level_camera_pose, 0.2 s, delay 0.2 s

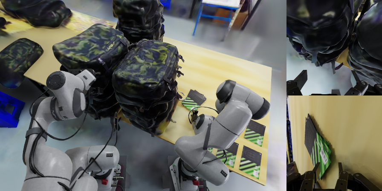R 419 1219 572, 10 59 80, -9 80 -59, 40. L -293 730 473, 3 90 44, 100 -3 -1, 88. Camera 1250, -1 85 53, 100 1 0
R605805393510559580491580441040 L427682368503590544600497499088

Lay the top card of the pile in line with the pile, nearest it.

R606805395511557581492582443040
